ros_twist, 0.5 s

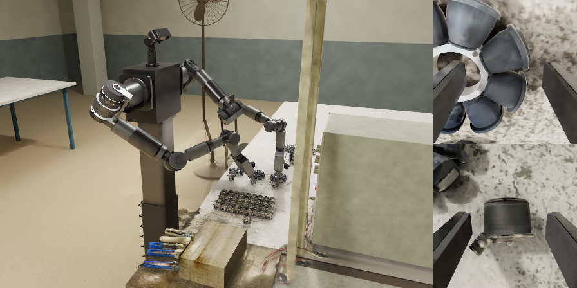R 494 105 11, 38 31 -87, 64 -77 0, 44. L 619 179 4, 0 0 -100, 14 -99 0, 46. Camera 940 -1680 874, -32 88 -34, 94 34 0

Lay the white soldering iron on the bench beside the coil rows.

right_twist: {linear: {x: -0.042, y: -0.201, z: 0.094}, angular: {x: -0.20, y: 0.09, z: -0.30}}
right_gripper: {position: 0.043}
left_twist: {linear: {x: -0.004, y: 0.011, z: 0.110}, angular: {x: 0.00, y: 0.00, z: 0.00}}
left_gripper: {position: 0.046}
